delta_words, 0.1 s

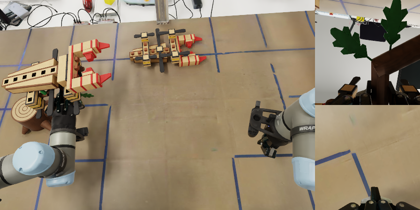R 299 677 160, 0 100 0, 33 0 95, 0. L -367 604 346, -14 0 99, -98 12 -14, 25. Camera 786, -6 91 41, 100 7 0

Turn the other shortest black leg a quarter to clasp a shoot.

R right 0 close 1 L left 3 down 4 near 2 tipaway 0 close 25
